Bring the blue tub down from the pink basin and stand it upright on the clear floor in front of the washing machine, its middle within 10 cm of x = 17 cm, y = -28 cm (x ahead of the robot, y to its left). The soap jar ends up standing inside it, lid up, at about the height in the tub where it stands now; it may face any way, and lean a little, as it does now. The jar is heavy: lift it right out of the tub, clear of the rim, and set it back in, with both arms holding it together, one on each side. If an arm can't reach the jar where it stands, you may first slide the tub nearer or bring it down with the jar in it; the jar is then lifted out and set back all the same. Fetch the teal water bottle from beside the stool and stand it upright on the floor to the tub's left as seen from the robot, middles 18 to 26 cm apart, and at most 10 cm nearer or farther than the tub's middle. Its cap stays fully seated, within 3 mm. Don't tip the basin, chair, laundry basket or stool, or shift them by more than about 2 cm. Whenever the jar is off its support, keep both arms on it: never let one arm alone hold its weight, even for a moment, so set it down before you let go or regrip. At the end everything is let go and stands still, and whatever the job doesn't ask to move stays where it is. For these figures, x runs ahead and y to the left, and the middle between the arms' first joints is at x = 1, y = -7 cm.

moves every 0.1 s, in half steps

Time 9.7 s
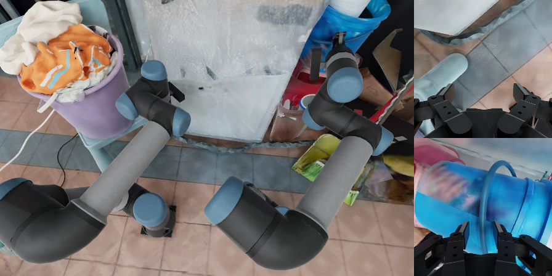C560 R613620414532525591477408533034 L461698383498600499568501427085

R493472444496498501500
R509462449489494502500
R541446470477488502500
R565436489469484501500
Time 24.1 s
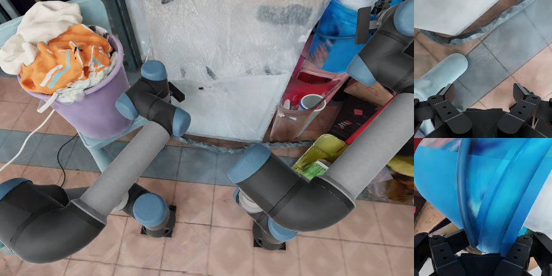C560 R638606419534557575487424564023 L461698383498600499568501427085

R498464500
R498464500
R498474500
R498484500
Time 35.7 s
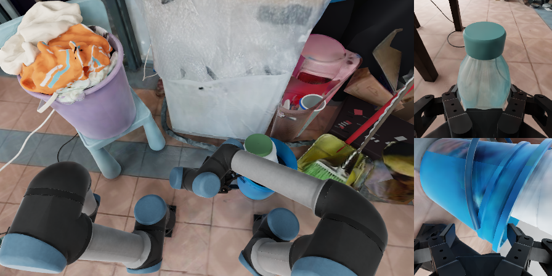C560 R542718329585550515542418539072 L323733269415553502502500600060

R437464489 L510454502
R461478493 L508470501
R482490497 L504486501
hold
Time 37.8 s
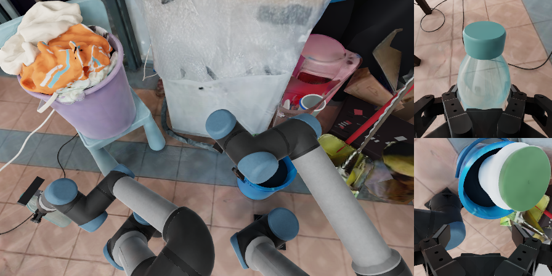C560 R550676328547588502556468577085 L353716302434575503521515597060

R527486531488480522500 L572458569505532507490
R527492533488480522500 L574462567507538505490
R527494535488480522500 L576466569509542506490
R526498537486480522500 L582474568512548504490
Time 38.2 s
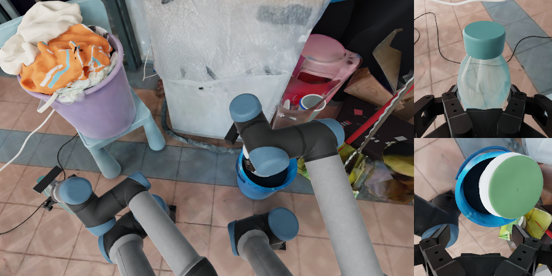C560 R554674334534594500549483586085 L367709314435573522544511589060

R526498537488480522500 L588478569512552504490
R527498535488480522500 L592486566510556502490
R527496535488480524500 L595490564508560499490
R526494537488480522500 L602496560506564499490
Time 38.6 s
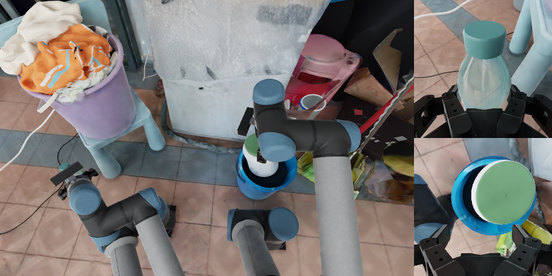C560 R559674341521598495539496592085 L383706326447570548572507569060

R526494537488480522500 L606500556504568499490
R526496537488480522500 L610502555502572498490
R527496535486480524500 L613504551498574498490
R526496537486480522500 L620506548496578497490
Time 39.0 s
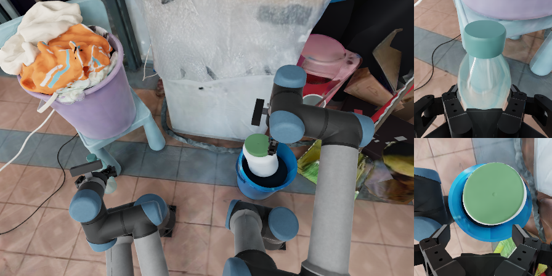C560 R564673347507599489526509596085 L404707336475570566595505531060

R526496537486480522500 L622504545494580499490
R526496537488480522500 L623502543492580499490
R529496535488480524500 L623498541490580498490
R525496533488480520500 L623494541488578498490
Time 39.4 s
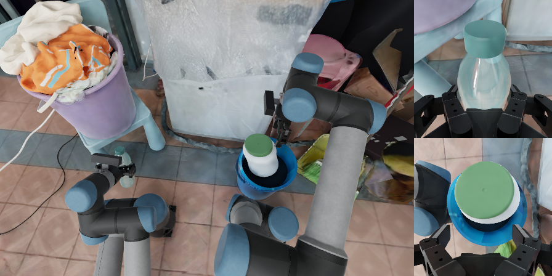C560 R568672354495598481512519597085 L426708343510574566598504480060

R525496531488482520500 L623492541488576498490
R513498518494490511500 L621488542490572498490
R507498509497496506500 L618488544492568497490
L616488546492562497490
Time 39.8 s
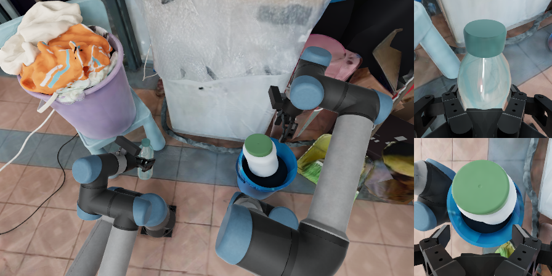C560 R571672357490597477504523597085 L447707351538578550580500440060

L614490545493558495490
L614494543495554495490
L612496543497550493490
L613502541499548494490
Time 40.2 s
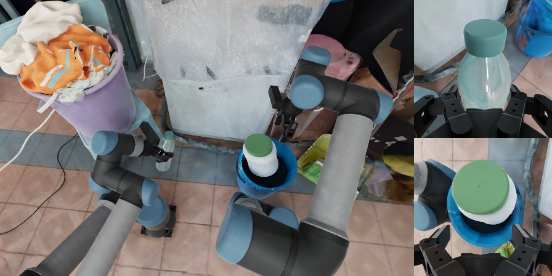C560 R571672357490597477504524597085 L468706359555577532555495417060

L611504539499544492490
L612512535500542490490
L610516533500540488490
L607524528502540488490
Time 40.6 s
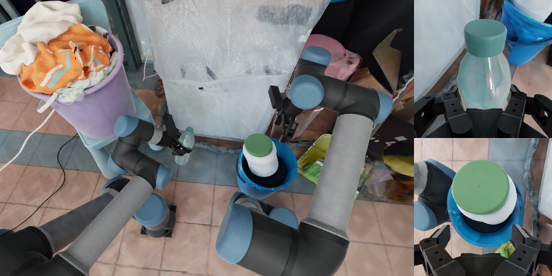C560 R571672357490597477504524597085 L488708366566573516531492405060

L603528525502538486490
L598536518504536487490
L595542514505534485490
L588548505505532485490
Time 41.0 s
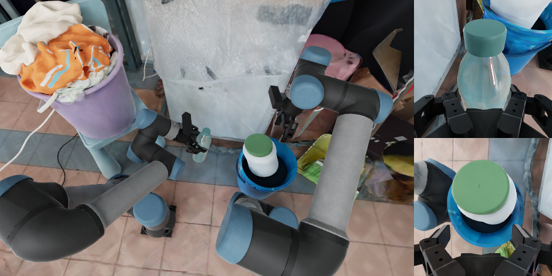C560 R571672357490597477504524597085 L506715369575567502509493401060

L581552499505532483490
L568560491505530483490
L559564488507528481490
L541562483507522485490
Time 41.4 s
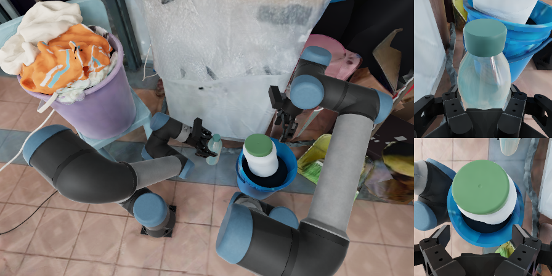C560 R571672357490597477504524597085 L518725369581558491491497400060

L528558480506518487490
L513548482503510492490
L505544485501506494490
L500530488
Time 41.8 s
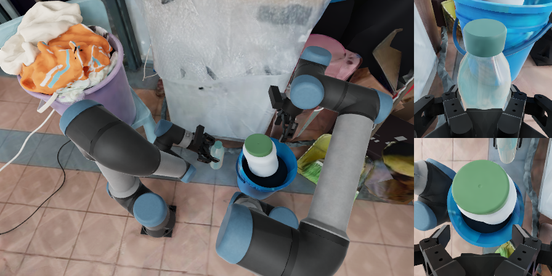C560 R571672357490597477504524597085 L520733366583553487484500401060

L497522491
L499508496
L501506496
L501502496
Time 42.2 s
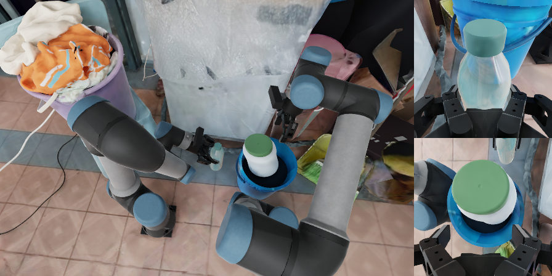C560 R571672357490597477504524597085 L520735365584553487484500401060

hold
hold
hold
L500512500
L500524500
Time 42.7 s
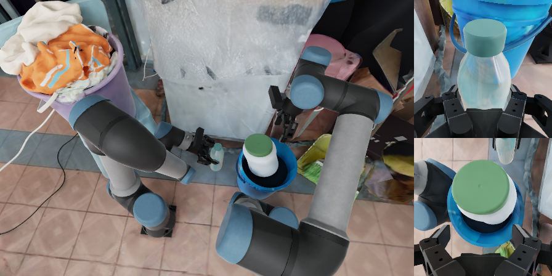C560 R571672357490597477504524597085 L520736365584553486484500401060

L500528500
L498522498
L500516500
L500516500
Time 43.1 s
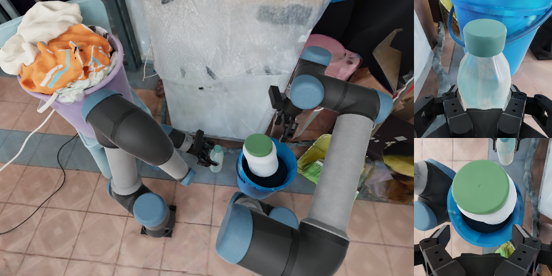C560 R571672357490597477504524597085 L520740365584553486484500401060

L500510500
L500504500
hold
hold
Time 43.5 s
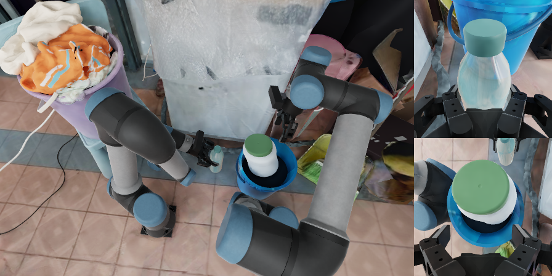C560 R571672357490597477504524597085 L520741365583553486484500401060

L500500500500502500525
L500500500500502500525
L500500500500500500525
L500498502500498498519
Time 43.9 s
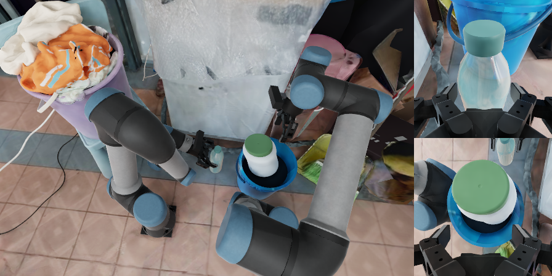C560 R571672357490597477504524597085 L520741365583553486484500401081

L500500502500500500507
hold
hold
hold
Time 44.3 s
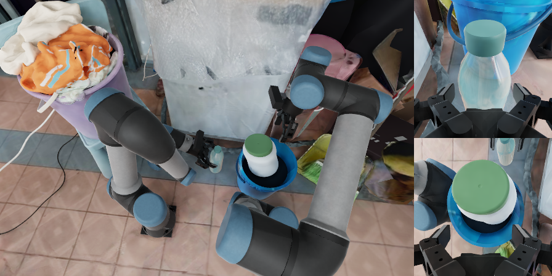C560 R571672357490597477504524597085 L520741365583553486483500401085

hold
hold
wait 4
L496474499
L492448501
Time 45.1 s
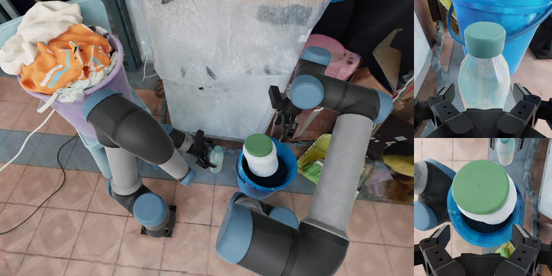C560 R571672357490597477504524597085 L520739365583554486483499401085

L488420502
L485414504
L485410504
L485410504
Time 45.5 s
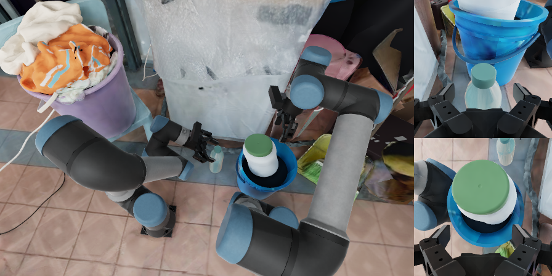C560 R571672357490597477504524597085 L517724365583554485483499401085

L491410503
L496408499498498500500
L509408493495496503500
L518408489491494507500
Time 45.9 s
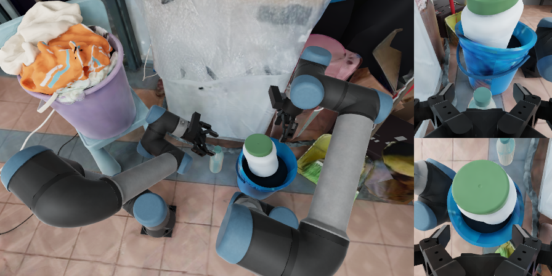C560 R571672357490597477504524597085 L517708365583554486485497401085

L534412481488494510500
L542414477484492510500
L554420470482492511500
L558422469482490513500
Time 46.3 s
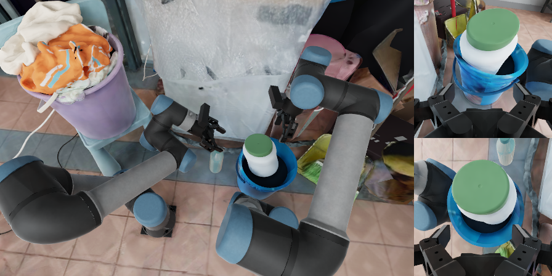C560 R571672357490597477504524597085 L525693361579559484491486401085

L555432473484492513500
L549438476484492511500
L529464485491496505500
L513482492
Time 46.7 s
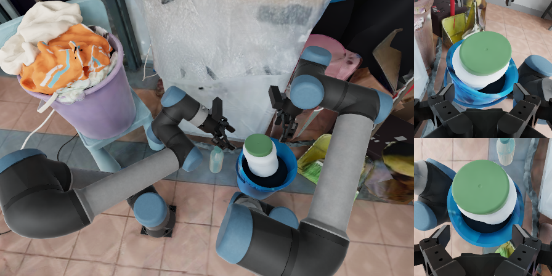C560 R571672357490597477504524597085 L532684357577562482496477403085

hold
hold
hold
R499520494 L515512494
R496540489 L530524493
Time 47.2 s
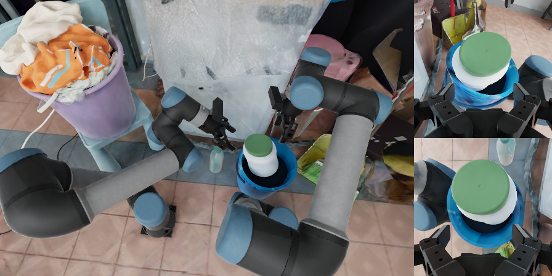C560 R571674357490597477504524597085 L534685357577562482496478403085

R492556485 L542536489498502502500
R492556485500502500500 L542538489
R492556485 L542540489
R492556485 L540540490
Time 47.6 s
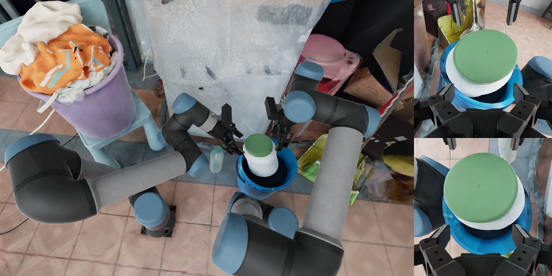C560 R569684354490597477505524597085 L541691355576562481495477403085

R489536490 L530526493
R487518496 L519512495
R488502500 L509502497
R494502501 L504502499
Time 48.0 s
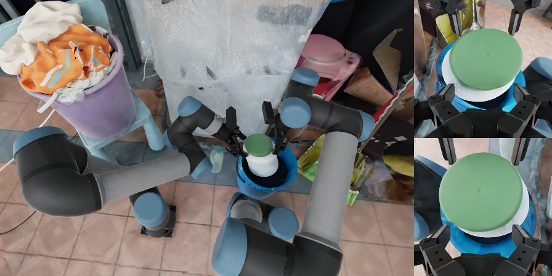C560 R568687353490597477505524597085 L545693354576562481495477403085

R498502500
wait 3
R491506503498502502500 L506500501498502500500
R487508504 L510500502
R487508504 L510500502
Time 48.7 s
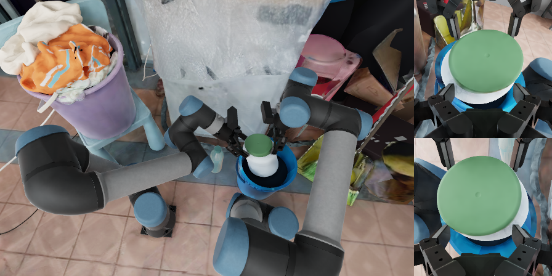C560 R567688353489596476506525597085 L546694354576562480494476403085

R490504500 L508498501
R494504499 L504498501
R496504499 L504496501
R496502501 L502496498
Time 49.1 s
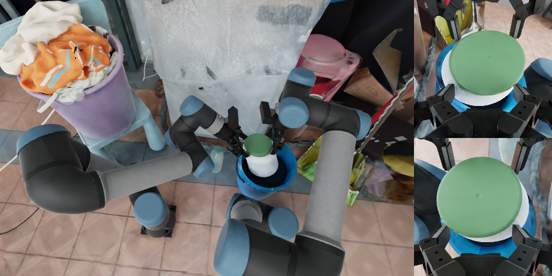C560 R566688353489597476506524597085 L546694354576562480495476403085

R496502501 L502496498
R496502499 L502496498
R496502499 L502496498
R496502499 L502496498
R496502501 L502496498
R496502499 L502496498
R496502499 L502496498
R496502499 L502496498
R496502501 L502496498
R496502501 L502496498
R500502500 L504494499
R502500500 L508492499
R512496502498498502500 L516486501498500502500
R518494503 L522480502
R524492504496496501500 L528476503497498504500
